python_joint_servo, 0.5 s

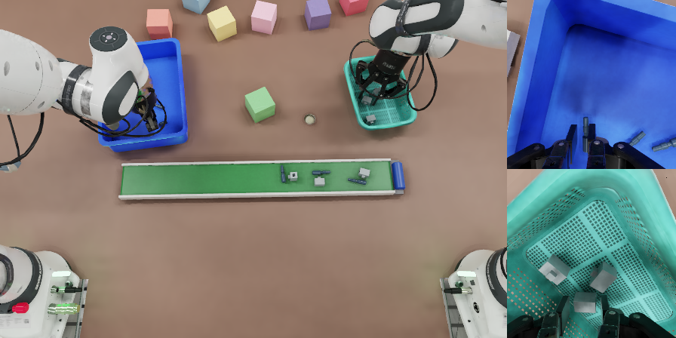R joints 23 30 -5 -117 28 133 21, 486 -297 25, -27 23 -93, -42 -90 -10, 35. L joints -58 17 24 -141 -17 156 -133, 410 286 40, 0 0 -100, 91 41 0, 14. Camera -86 0 1038, 34 2 -94, 0 -100 -2
right.servo_j([0.399, 0.525, -0.079, -2.046, 0.490, 2.325, 0.372])
right.gripper.move(0.035)
left.servo_j([-1.019, 0.299, 0.424, -2.463, -0.299, 2.724, -2.325])
left.gripper.move(0.014)

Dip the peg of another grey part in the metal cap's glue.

left.servo_j([-1.000, 0.310, 0.406, -2.464, -0.297, 2.736, -2.348])
